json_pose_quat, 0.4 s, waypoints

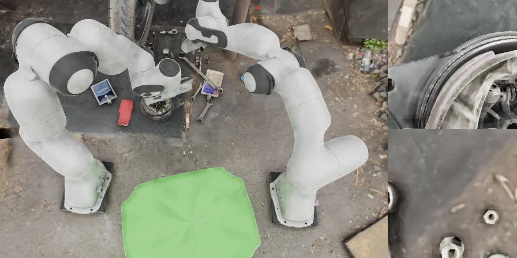R 647 1 39, -14 12 -98, 63 -75 -18, 37. L 338 118 99, 18 9 -98, -44 90 1, 29. Camera -308 -11 1187, 42 1 -91, 6 -100 2
{"right": {"position": [0.647, 0.001, 0.039], "rotation": [0.081, -0.936, -0.341, 0.046], "gripper": 0.037}, "left": {"position": [0.338, 0.118, 0.099], "rotation": [0.097, -0.227, 0.969, 0.025], "gripper": 0.029}}

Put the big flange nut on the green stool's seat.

{"right": {"position": [0.645, 0.008, 0.005], "rotation": [0.079, -0.936, -0.340, 0.045], "gripper": 0.038}, "left": {"position": [0.327, 0.120, 0.217], "rotation": [0.095, -0.298, 0.949, 0.034], "gripper": 0.000}}
